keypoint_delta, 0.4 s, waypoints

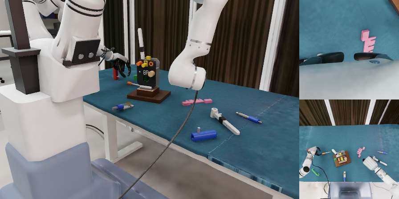R 141 260 846, 20 91 36, -24 -31 92, 17, tips -8 100 116, -25 114 147, -24 69 86, -40 74 73, -55 78 62. L -132 328 1262, 39 90 -21, 47 0 88, 28, tips -12 95 121, 3 121 150, 10 72 83, 28 75 80, 45 79 71. Camera 377, 0 35 94, 100 0 0

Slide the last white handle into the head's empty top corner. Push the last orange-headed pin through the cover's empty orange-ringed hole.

R556512465453507500479493517t500500501i500501500 L500500500503500506496500493i500500500
